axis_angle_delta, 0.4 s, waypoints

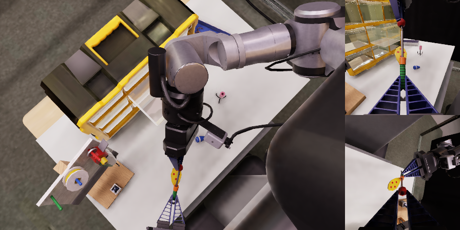R 185 50 230, -52 44 -73, -22 76 61, 17. L 132 121 137, 61 -79 -11, -79 -61 -4, 11. Camera 178 82 1016, 14 -14 -98, -71 -71 0

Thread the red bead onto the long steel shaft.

right position: -0.3 0.2 -0.4; rotation: 0.00 0.82 -0.57 0.1; gripper: 0.0
left position: 0.0 0.0 0.0; gripper: 0.0
